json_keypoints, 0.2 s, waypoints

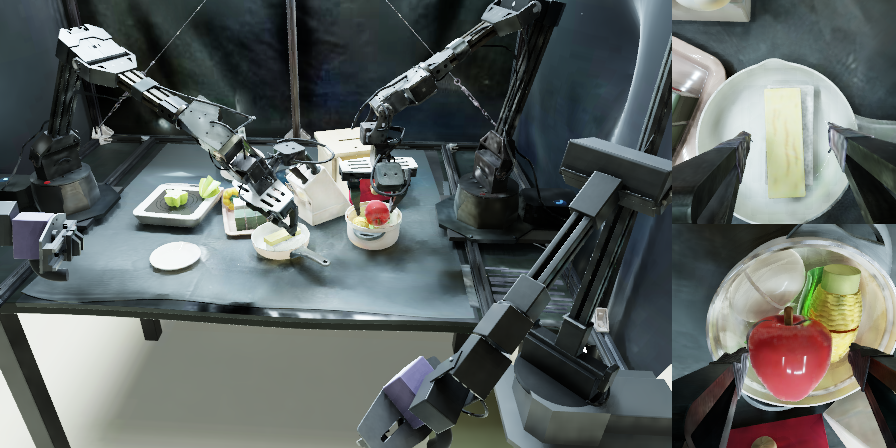R -61 -228 66, 0 2 -100, -23 97 2, 59. L -124 -48 57, 35 -35 -87, -70 -72 0, 47. Camera -1017 -215 598, 86 6 -51, 7 -100 0
{"right": {"points": [-61.0, -230.7, 185.8, -51.8, -267.1, 65.1, -70.1, -189.8, 66.6]}, "left": {"points": [-166.4, -6.4, 161.3, -147.2, -72.3, 57.2, -100.5, -24.3, 57.0]}}

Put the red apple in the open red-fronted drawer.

{"right": {"points": [-59.3, -234.1, 181.6, -49.7, -271.6, 61.3, -67.7, -194.3, 61.9]}, "left": {"points": [-168.0, -4.9, 149.5, -147.6, -67.9, 44.1, -101.4, -20.8, 45.6]}}
